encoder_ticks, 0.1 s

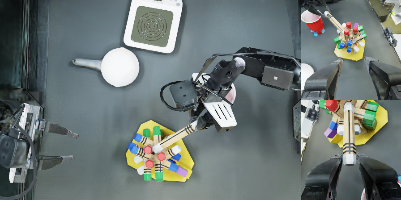R joints -23 2 25 51 63 -60, -6 -76 153, -58 38 -72, 81 34 -48, 22. L joints -12 -53 53 4 32 -5, -52 200 257, -16 -83 -53, -98 19 0, 35. Camera 7 -5 863, 7 6 -100, 0 -100 -6
1792,2072,2334,2626,2765,1370,22,1909,1444,2654,2091,2409,1994,35

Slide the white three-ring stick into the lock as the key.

1800,2080,2328,2630,2757,1374,0,1909,1444,2654,2091,2409,1994,36
